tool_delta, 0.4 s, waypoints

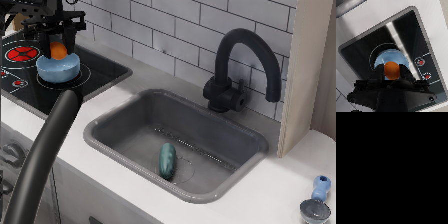R -178 430 787, -1 100 -1, -93 -2 -38, 29. Camera 548, 0 58 82, 100 0 0

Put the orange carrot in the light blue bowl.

R496501521501501499487
